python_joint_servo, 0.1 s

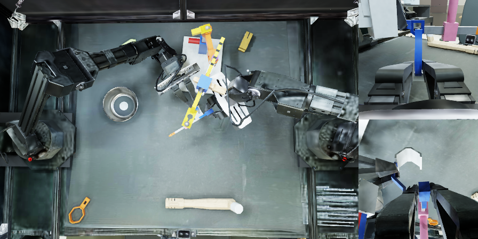R joints -21 -2 22 19 54 120, 81 -81 146, -15 33 -93, -86 -51 -5, 12. L joints 38 48 -7 -85 92 132, 108 -32 93, -86 -51 -4, -51 86 -1, 7. Camera 1 -7 855, 8 2 -100, 0 -100 -2
right.servo_j([-0.361, -0.031, 0.392, 0.332, 0.949, 2.086])
right.gripper.move(0.012)
left.servo_j([0.663, 0.833, -0.118, -1.481, 1.612, 2.311])
left.gripper.move(0.007)

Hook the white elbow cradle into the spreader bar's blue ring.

right.gripper.move(0.000)
left.servo_j([0.653, 0.824, -0.120, -1.491, 1.611, 2.304])
left.gripper.move(0.000)
